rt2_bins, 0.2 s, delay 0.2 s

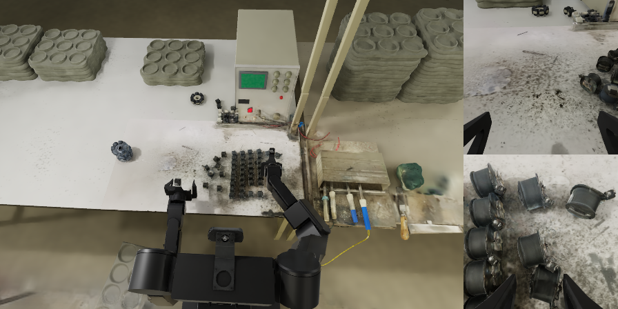R 575 -188 31, 58 -1 -81, -1 -100 1, 41. L 453 233 93, 95 1 -32, 0 -100 -2, 99. Camera -95 -35 1268, 51 3 -86, 3 -100 -1

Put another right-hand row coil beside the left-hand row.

0 128 128 128 128 128 128 225 128 128 128 128 128 128 3
